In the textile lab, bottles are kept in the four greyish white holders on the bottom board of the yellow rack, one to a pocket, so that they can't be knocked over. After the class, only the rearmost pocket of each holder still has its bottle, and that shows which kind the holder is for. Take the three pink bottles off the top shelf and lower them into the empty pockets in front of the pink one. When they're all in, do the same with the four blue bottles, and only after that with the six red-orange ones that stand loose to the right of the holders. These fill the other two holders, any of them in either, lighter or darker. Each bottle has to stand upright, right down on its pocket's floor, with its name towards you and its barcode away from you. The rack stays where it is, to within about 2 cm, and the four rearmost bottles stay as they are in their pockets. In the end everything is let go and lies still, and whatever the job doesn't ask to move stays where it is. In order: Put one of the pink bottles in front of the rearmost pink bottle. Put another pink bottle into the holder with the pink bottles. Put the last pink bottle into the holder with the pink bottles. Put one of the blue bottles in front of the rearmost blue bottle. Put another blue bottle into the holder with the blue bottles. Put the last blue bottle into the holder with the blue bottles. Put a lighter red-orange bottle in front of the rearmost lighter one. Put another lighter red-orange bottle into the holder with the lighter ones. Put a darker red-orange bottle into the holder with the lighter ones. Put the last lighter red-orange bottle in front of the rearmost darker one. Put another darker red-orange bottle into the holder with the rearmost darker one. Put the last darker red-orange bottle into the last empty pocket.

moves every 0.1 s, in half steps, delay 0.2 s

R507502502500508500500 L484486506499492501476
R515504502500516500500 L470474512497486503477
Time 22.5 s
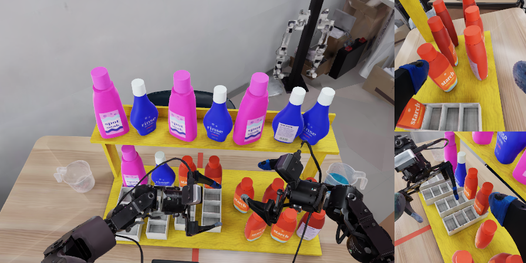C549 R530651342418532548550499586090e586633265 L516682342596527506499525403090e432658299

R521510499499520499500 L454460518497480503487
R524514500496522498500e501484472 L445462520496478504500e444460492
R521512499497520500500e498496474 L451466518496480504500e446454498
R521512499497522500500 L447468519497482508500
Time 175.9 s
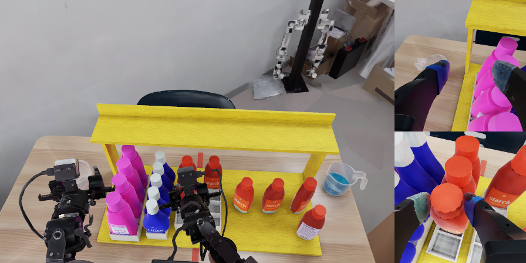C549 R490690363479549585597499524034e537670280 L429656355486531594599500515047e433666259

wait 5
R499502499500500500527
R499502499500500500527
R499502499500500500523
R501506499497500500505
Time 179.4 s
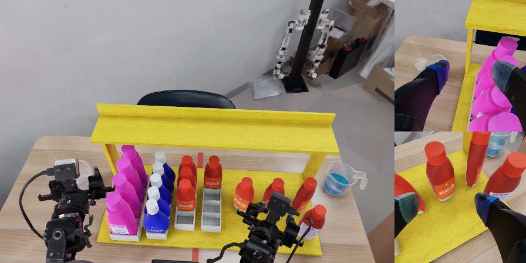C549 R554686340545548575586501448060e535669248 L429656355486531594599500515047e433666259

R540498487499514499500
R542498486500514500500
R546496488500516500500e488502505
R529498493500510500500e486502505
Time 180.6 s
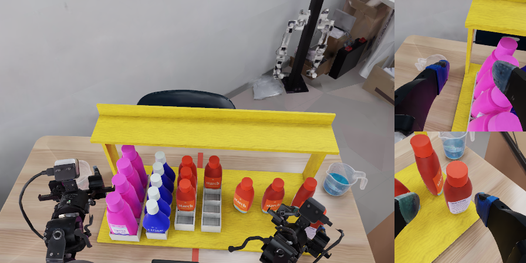C549 R573685334560549563572501431060e534669249 L429656355486531594599500515047e433666259

R510496499e490502507
R504498499
hold
hold
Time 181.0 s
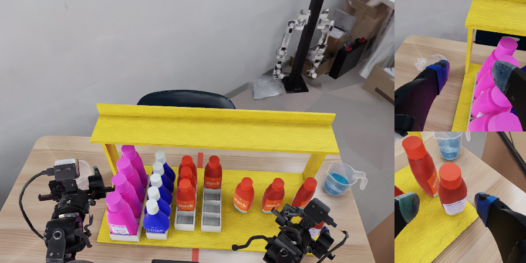C549 R575685334561550562571501429060e534669250 L429656355486531594599500515047e433666259

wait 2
R518510516
R530522527
R530522527
R525518521
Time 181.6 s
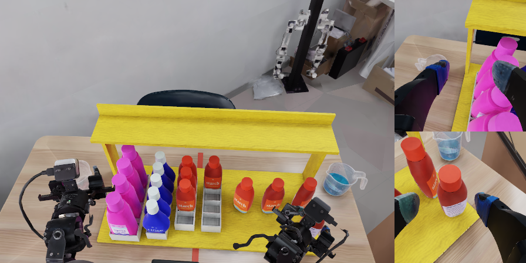C549 R577687335561549562570501429060e534670252 L429656355486531594599500515047e433666259

R520514519
R519514518
R515510516
R512508513
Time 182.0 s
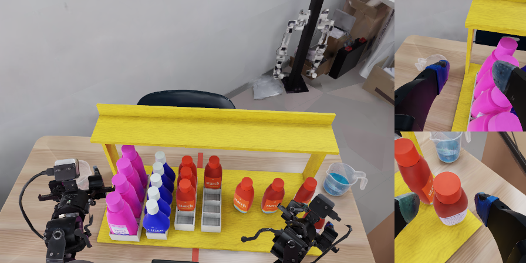C549 R581690339561550561570501429060e536671256 L429656355486531594599500515047e433666259

R510508510
R511506509
R511508509
R511506509
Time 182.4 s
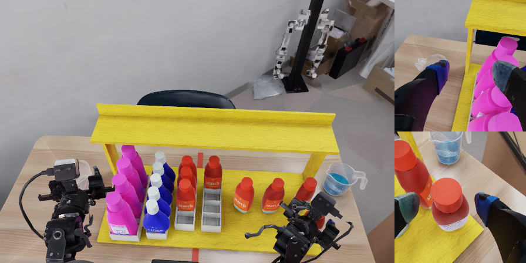C549 R583692342561550561570501429060e537671258 L429656355486531594599500515047e433666259

R505502506
R503500503
hold
hold
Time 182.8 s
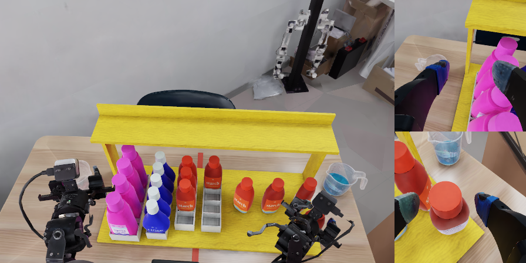C549 R585693343562550561570501429060e538671260 L429656355486531594599500515047e433666259

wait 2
R501500501500502500460
R501500501500502500460
R500500500500500500460
R499500499500500500468
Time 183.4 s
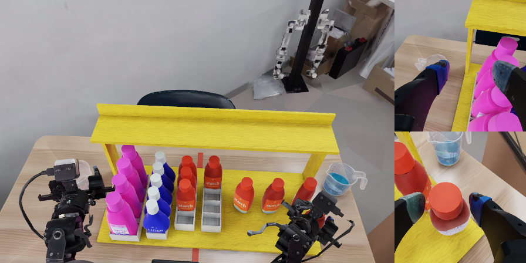C549 R585693343562549561570501429040e538671260 L429656355486531594599500515047e433666259

R499500499499500499468
R500500500499500499468
R500492500
R501480499
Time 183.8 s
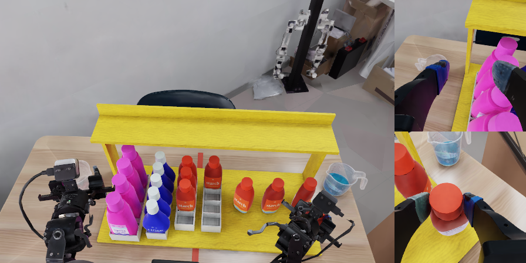C549 R585693343562549561570501429033e538672260 L429656355486531594599500515047e433666259

R493478495500494500490
R486476497503486497490
R475474493504476496490
R465476489502470496490
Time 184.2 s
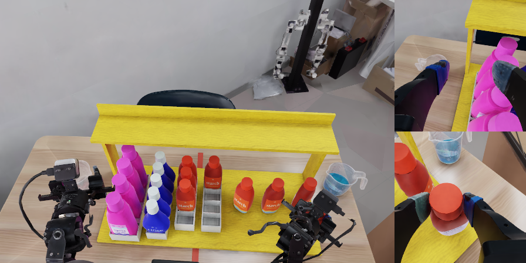C549 R584691343559551562572502430033e539671259 L429656355486531594599500515047e433666259

R457472486502464496490
R451470483503460497490
R450470481503460497490e533472442
R451472480502460496490e535468446
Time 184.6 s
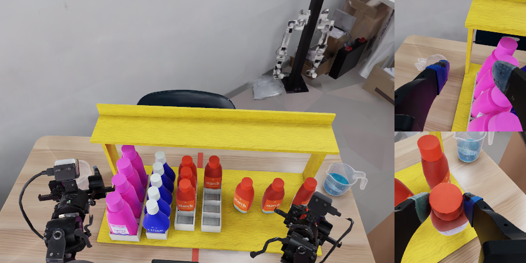C549 R575688340544551574586502448033e541669250 L429656355486531594599500515047e433666259

R448472482503458494490
R445476482503458497490
R451478483503460497490
R451480483503460497490
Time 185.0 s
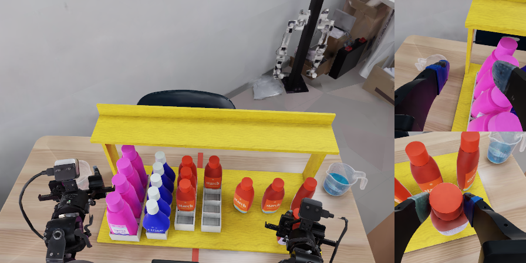C549 R565685336521551584597502475033e547663241 L429656355486531594599500515047e433666259

R451482483503460497490
R451484483504460499490
R451488483504460499490
R451490483503460500490
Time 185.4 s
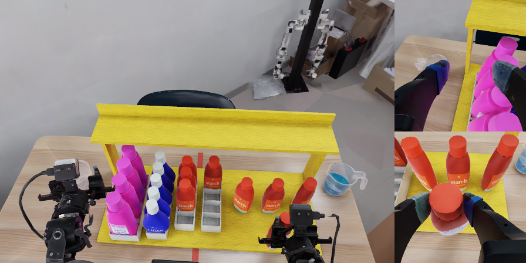C549 R555682333497550586600501503033e552658235 L429656355486531594599500515047e433666259

R451492483503460500490
R454496483503460500490
R457502483503460500490
R458504481503460500490
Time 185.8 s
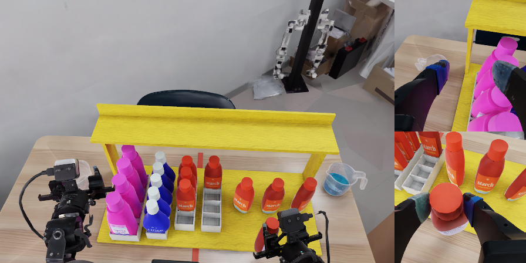C549 R546682329475550583596501528033e556654233 L429656355486531594599500515047e433666259

R455508481501460501490e550472519
R455514481500458500490e558470528
R456518478499456501490
R458518479499458501490
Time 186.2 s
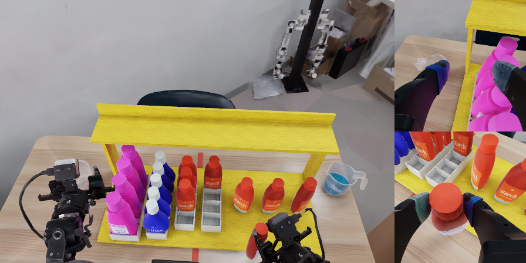C549 R537683325451550572583500556033e565649235 L429656355486531594599500515047e433666259

R460514486504460502490e546482547
R459514488504460502490e549480556
R460520483500458500490
R465518486501462501490
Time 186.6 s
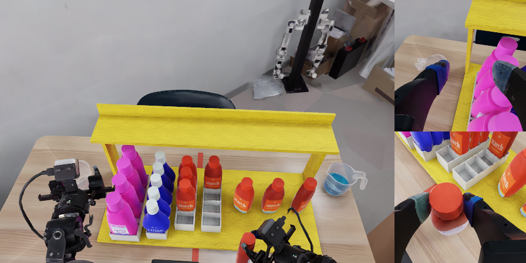C549 R529688321433550554563501577033e573646242 L429656355486531594599500515047e433666259

R476506495503476503490
R480502499503482503490e523488539
R478502496503480503490e524486543
R485504495501482501490
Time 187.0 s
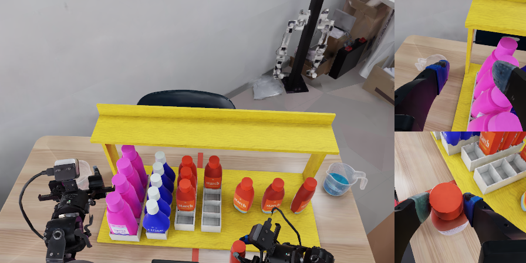C549 R524692318423551538545501589033e577646250 L429656355486531594599500515047e433666259

R492504500501492501490
R493504504
R494506505e511490520
R493508504e515486525
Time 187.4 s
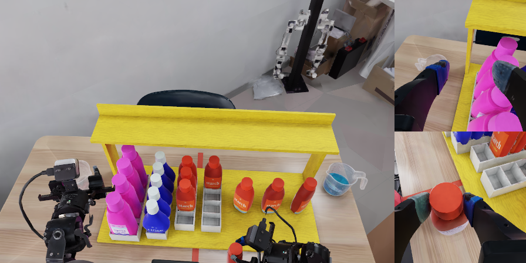C549 R522694317420552531536501593033e579645255 L429656355486531594599500515047e433666259

R499510501
R497506503
hold
Re505494509
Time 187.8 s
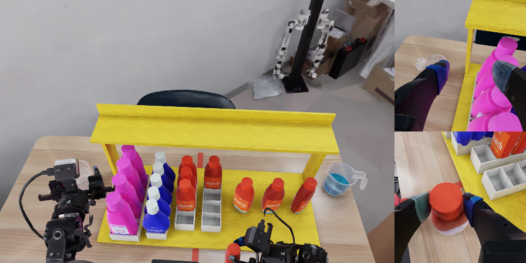C549 R521696317419550531536501593033e581644258 L429656355486531594599500515047e433666259

Re505492509
hold
hold
hold
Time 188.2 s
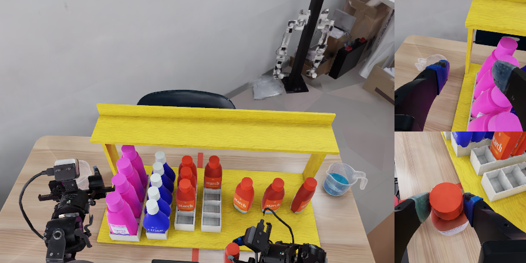C549 R521696317419549531536501593033e581643259 L429656355486531594599500515047e433666259

R503502500500500500535 L513504493499508501513
R501502499500500500535 L526508490497516500513
R523494498501506501530 L543516482494526500508
R544484500503514503511e527444508 L550520478493532501500
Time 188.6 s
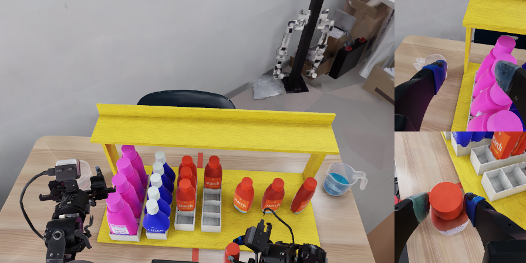C549 R521696317419550531536501593046e581642259 L431657355489532594599501512055e433666258

R558480501499522501500e531424510 L558524471490536501500
R561478501497526500500 L559524470490538501500
R551470508500532503500 L562524470491538502500
R547466516503538503500 L562526470491538502500
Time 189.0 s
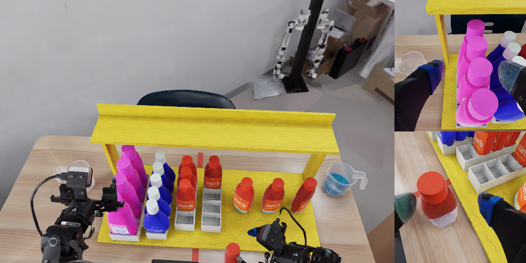C549 R530693319423547542548500588067e585633261 L441661350511536592599501488060e431663253

R538466517501536504500 L565526470491540502500
R532468520500536503500 L565526470491540502500
R527466524501536501500 L563526471491540505500
R525466521500534503500 L563526471491540505500
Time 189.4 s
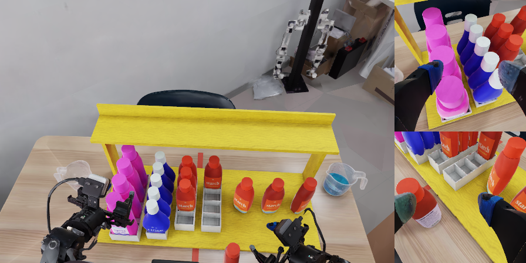C549 R539685324436543563570500571067e588619265 L454665345535541584592501461060e428660251

R523466522501536504500 L563524471491540505500
R523466528503538503500 L563522471494540505500
R521462532506538503500 L563522474495540507500
R523460536508536503500 L563522474495538507500
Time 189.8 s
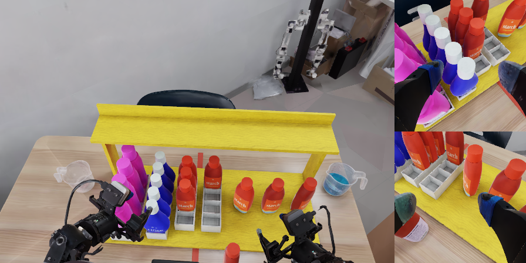C549 R544680329452542577585501552067e588611271 L465669339553547571580501440060e424658252

R523462539508536503500 L562522476495540507500
R524464541507538502500 L562522476495540507500e474492554
R522462542508540503500 L560520477497538508500e475490561
R522460545511538503500e503556468 L560518477498540510500
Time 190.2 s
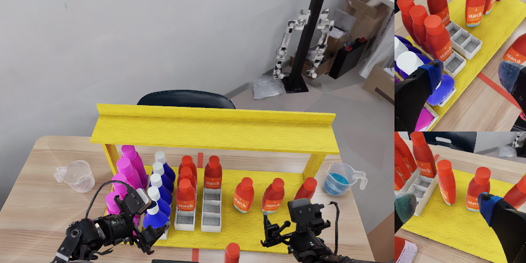C549 R551673336478539589597500524067e588611270 L480675332570552548557500418060e422658260

R522460542511538503500 L562518478500540508500
R524458543513536505500 L563516480501540507500
R509470527510524505500 L541504492501524501500e497496549
R509464522508526500500e421690418 L541506492503522503500e496492555
